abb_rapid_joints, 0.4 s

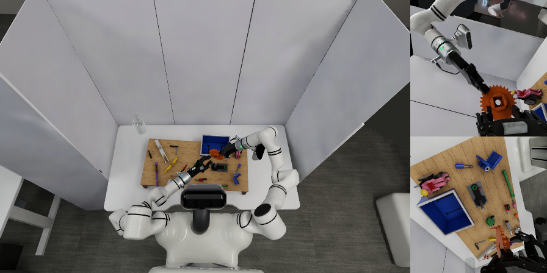R joints 48 89 -80 -80 -104 -101 330, 390 -102 338, 11 56 -82, -91 39 14, 6. L joints -6 -106 137 84 -6 25 -301, 360 -33 303, 62 -78 2, -22 -20 -96, 43. Camera -162 13 1510, 48 -2 -87, -1 -100 2
T_ROB_R: MoveAbsJ [47.8,88.6,-80.1,-80.4,-103.6,-101.2,330.4], vmax, fine, tool0;
T_ROB_R: g_MoveTo 5.7;
T_ROB_L: MoveAbsJ [-6.2,-106.5,136.8,84.3,-6.3,25.5,-301.3], vmax, fine, tool0;
T_ROB_L: g_MoveTo 43.5;

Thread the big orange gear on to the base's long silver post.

T_ROB_R: g_MoveTo 0.0;
T_ROB_L: MoveAbsJ [-5.9,-107.0,137.6,83.8,-6.6,26.7,-301.8], vmax, fine, tool0;
T_ROB_L: g_MoveTo 44.5;
